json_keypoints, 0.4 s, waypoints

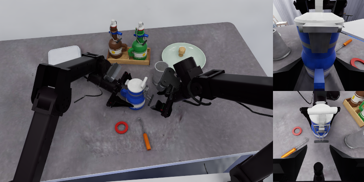R 310 -101 86, 31 56 -77, 87 -48 0, 68. L 364 -24 38, -43 -84 -33, -88 47 -4, 74. Camera -117 14 717, 60 -6 -80, -10 -100 0
{"right": {"points": [272.3, -168.1, 177.7, 271.2, -79.6, 85.5, 348.0, -122.1, 85.6]}, "left": {"points": [416.1, 76.7, 78.2, 322.7, -1.6, 36.3, 405.5, -45.9, 40.0]}}

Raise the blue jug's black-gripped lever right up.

{"right": {"points": [273.9, -168.7, 176.3, 274.1, -80.9, 83.4, 350.6, -124.4, 84.1]}, "left": {"points": [410.4, 76.7, 70.3, 333.2, -12.0, 34.9, 379.6, -36.8, 34.9]}}
